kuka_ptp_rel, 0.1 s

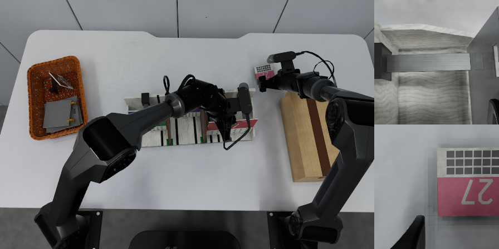R joints -7 124 -70 66 11 -83, 501 -311 50, 58 14 -80, 23 -97 0, 96. L joints -50 129 -100 -27 41 55, 302 -143 124, 4 -50 -86, -100 -8 0, 5. Camera -5 3 877, 37 -1 -93, 0 -100 1

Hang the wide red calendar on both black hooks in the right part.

R: GRIP(97.3)
L: PTP_REL {A1 0.16, A2 0.58, A3 -1.03, A4 0.49, A5 0.80, A6 -0.05}
L: GRIP(0.0)
